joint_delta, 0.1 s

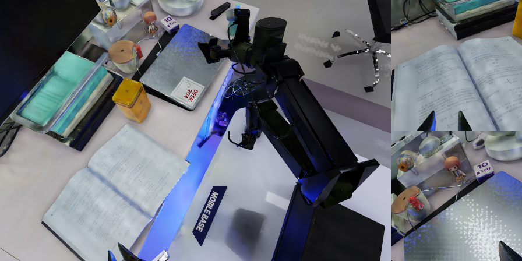R joints -48 26 19 -12 -32 18, 227 -419 389, 92 -25 -32, -37 -82 -44, 87. L joints -74 25 15 -18 -52 -16, 172 160 361, 88 -34 -34, -40 -91 -10, 18. Camera 70 -10 823, 16 -31 -94, -89 -46 0

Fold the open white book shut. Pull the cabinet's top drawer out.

R403544514495425521500 L382640511432372285484
